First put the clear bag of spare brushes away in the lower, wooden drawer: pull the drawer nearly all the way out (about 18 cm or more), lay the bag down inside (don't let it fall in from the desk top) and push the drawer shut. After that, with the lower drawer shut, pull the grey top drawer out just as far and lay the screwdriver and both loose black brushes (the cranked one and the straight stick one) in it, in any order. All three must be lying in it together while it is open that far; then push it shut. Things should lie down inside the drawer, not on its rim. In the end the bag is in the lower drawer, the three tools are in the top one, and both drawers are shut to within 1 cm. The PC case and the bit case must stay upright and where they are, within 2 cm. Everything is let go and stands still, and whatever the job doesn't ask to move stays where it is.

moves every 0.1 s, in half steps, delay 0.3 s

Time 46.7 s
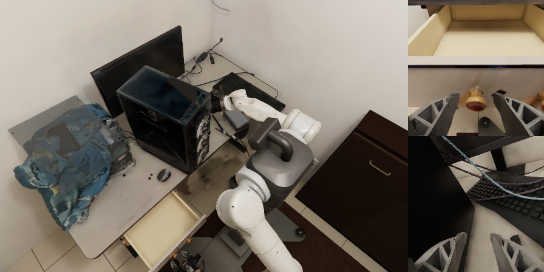C556 R484766466413547515537540584031e611750427 L462817294441554560571500570042e561732264

R526564502511500467500e489476529
R529552507511500471500e490480525
R527542508508500477500e492484519
R519528508506500483500e493488515
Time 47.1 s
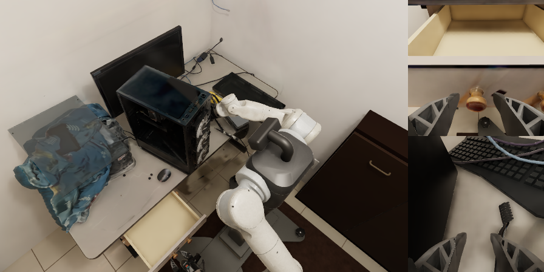C556 R487784464432571519547521586031e607744435 L462817294441554560571500570042e561732264

R513516507503500490500e495492509
R504506504e498496504
R502502504
hold
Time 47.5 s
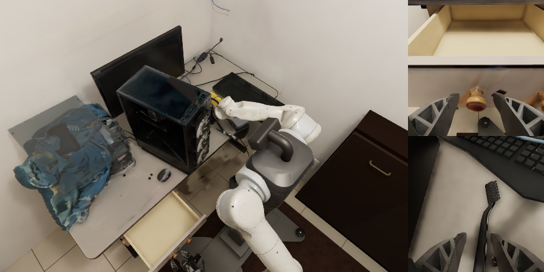C556 R492791465441578523549512586031e606742438 L462817294441554560571500570042e561732264

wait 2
R496508502500506496500
R492516505497512494500
R486522503495512494500
R489526507495514492500e471498511
